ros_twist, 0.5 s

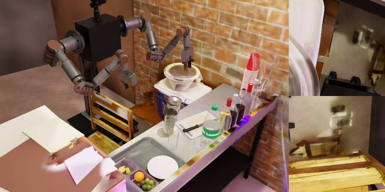R 536 -100 205, 8 20 -98, 100 -3 8, 72. L 655 379 235, 22 -9 -97, 29 -94 15, 72. Base. Camera 1794 -1195 1283, -59 58 -56, 70 72 0

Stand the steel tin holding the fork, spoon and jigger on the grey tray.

right_twist: {linear: {x: 0.000, y: 0.000, z: 0.000}, angular: {x: 0.00, y: 0.00, z: 0.00}}
right_gripper: {position: 0.072}
left_twist: {linear: {x: 0.000, y: 0.000, z: 0.000}, angular: {x: 0.00, y: 0.00, z: 0.00}}
left_gripper: {position: 0.072}
cmd_vel: {linear: {x: 0.050, y: 0.003}, angular: {z: 0.000}}
